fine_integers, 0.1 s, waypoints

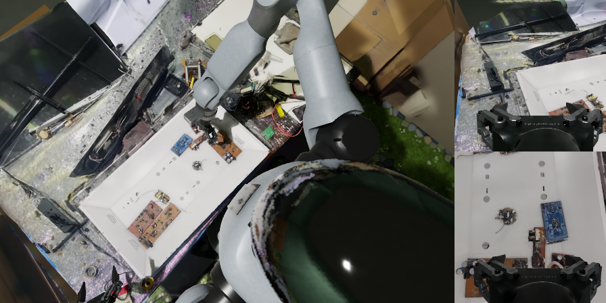R 372 -122 95, 4 26 -96, 99 -14 0, 102. L 292 459 223, 74 -31 -60, -38 -93 1, 102. Camera 101 35 1076, 14 -17 -97, -78 -63 0
37162,-12236,9520,-22297,-19356,-2992,10180,29209,45904,22296,26129,-5090,12970,10180

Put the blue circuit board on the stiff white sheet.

37728,-11609,9145,-22301,-19343,-3006,6212,29209,45904,22296,26129,-5090,12970,10180
